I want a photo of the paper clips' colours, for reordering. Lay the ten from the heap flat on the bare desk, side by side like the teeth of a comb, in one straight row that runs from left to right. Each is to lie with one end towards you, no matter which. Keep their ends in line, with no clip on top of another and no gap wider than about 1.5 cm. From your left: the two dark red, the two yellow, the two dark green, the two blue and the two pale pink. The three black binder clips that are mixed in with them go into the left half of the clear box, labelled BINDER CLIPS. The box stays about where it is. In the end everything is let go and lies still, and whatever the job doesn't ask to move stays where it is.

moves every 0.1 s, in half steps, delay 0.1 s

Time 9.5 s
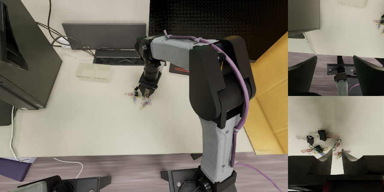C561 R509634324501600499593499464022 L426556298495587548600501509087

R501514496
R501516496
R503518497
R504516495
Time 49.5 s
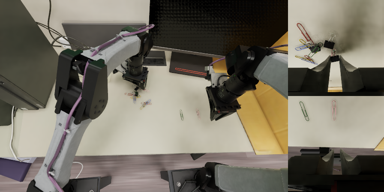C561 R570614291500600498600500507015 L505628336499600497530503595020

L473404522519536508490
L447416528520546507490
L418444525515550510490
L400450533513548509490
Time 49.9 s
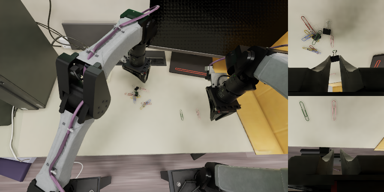C561 R570614291500600498600500507015 L503618337498600502547499588020

L402456532512540510490
L402456529512540510490
L404456529513544509490
L414454524512540508490
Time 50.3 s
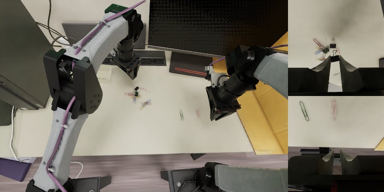C561 R570614291500600498600500507015 L490618341496600503563500578020

L406454527513542509490
L402456529513544509490
L411454527515540507490
L406454527515540510490
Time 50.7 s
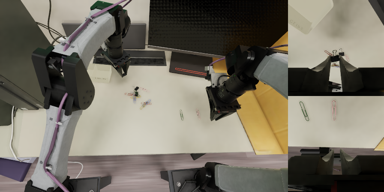C561 R570614291500600498600500507015 L478618345496600505576500565020

L403454527515542510490
L411454524513538509490
L406454527516540509490
L402454532519542508490
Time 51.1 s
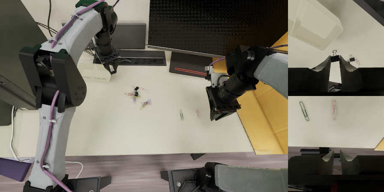C561 R570614291500600498600500507015 L466618348495600507586500551020

L411454527516540509490
L406456517512540510490
L405458522515542510490
L414456524516540509490
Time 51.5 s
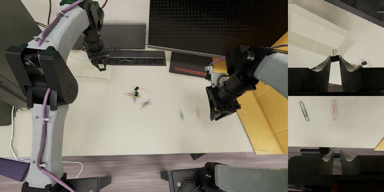C561 R570614291500600498600500507015 L454618352495599513594500534020

L411466521513540506490
L409474520512544505490
L422476520513540503490
L441498513507536501490
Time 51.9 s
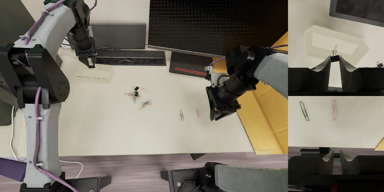C561 R570614291500600498600500507015 L441618356496598518598501517020

L464514506500532500490
L477526499496528499490
L479534500494522498490
L480538499496514499490
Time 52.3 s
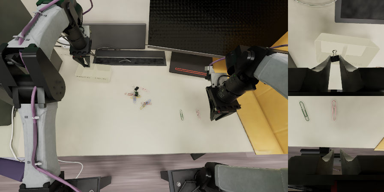C561 R570614291500600498600500507015 L438621357499598518600500504020

L482532500497508497490
L484522497
L485520495
L485526493
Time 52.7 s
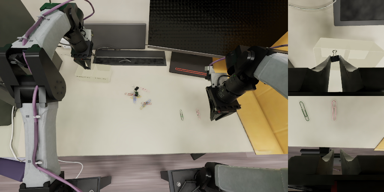C561 R570614291500600498600500507015 L437624358500598519600500500020

L484526491
L484520491
L484508494
L484502494
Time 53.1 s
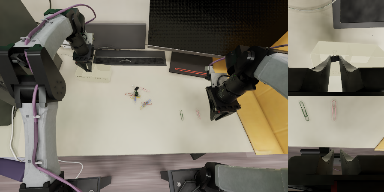C561 R570614291500600498600500507015 L437629357501599517600499500020

L484496497
L484496497
L484496497
L484496497
L484496497
L484496497
L484496497
L487496497
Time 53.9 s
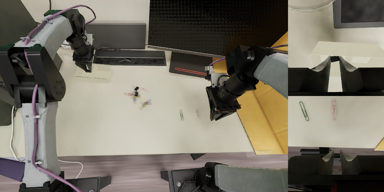C561 R570614291500600498600500507015 L436629357501599517600499500020

L491494498
L497494500
L499492502
L499492502
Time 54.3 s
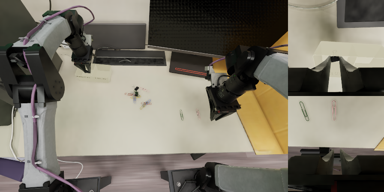C561 R570614291500600498600500507015 L436630356501599516600499500020

L499492502
L499492502
L497492500
L497492500
L497492500
L497492500
L499492502
L499490502
L499490502
L499490502
L499490502
R481502513500492503500 L499490502502500501514
R462502526500484506500 L499490502502500501507
R442502540502474507512 L499472502
R426498555506466508512 L499452502
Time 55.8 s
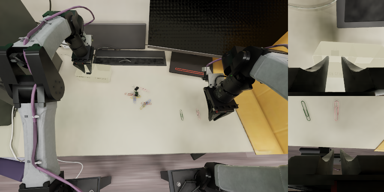C561 R567616292499600495599501513020 L436629356501599516600499500027

R435494555509472508507 L498446506
R432494555508472507500 L498432514514498502500
R428494557505468504500 L499428504513494503500
R428496557505468504500 L498420496511494502500
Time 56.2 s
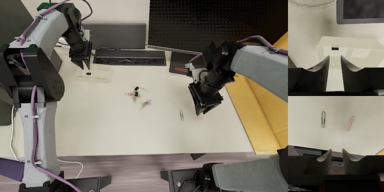C561 R557616300498600496595503530026 L436623356501599517600499500027

R428496554505468504500 L500398482513486503500
R429496552505468504500 L502384470515480505500
R428494554505468504500 L502386457510478503500
R426496553505466504500 L504404440509476505500
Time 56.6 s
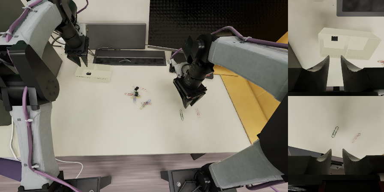C561 R546617308498600496589503545026 L436610352500598521600499506027

R426496550505466504500 L505426430510474506500
R424496546503464503500 L506438426512474508500
R424494546502464504500 L506434426515472507500
R424496546500464503500 L507434424515472507500
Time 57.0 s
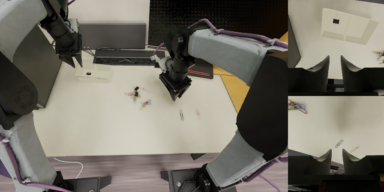C561 R535618316498600498580503559026 L436602340497597524599499517027

R425496544500464503500 L508438426515474507500
R423498544502462504500 L510440427515474507500
R418498546502460504500 L510442427515474507500
R424496543502464504500 L508448436512476508500
